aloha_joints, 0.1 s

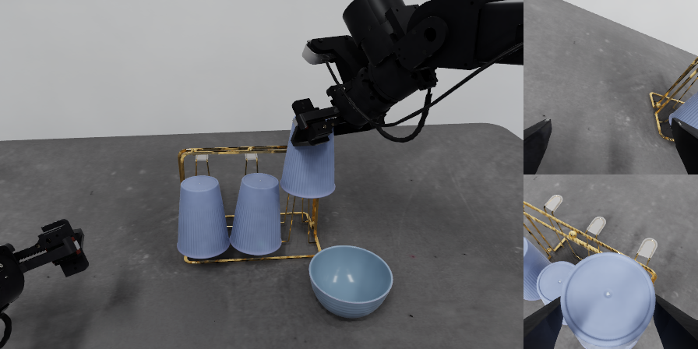R joints 31 81 74 -36 -2 2, 352 -90 223, 58 41 -71, 52 -85 -6, 64. L joints -5 13 10 -15 3 -23, 239 269 133, 93 -13 -33, 0 -93 37, 89. Camera -199 37 482, 86 -8 -50, -9 -100 0
[-0.093, 0.227, 0.168, -0.258, 0.044, -0.403, 1.00, 0.544, 1.421, 1.295, -0.631, -0.039, 0.031, 0.72]

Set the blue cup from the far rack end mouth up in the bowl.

[-0.093, 0.227, 0.168, -0.258, 0.044, -0.403, 1.00, 0.545, 1.429, 1.414, -0.745, -0.049, 0.038, 0.26]
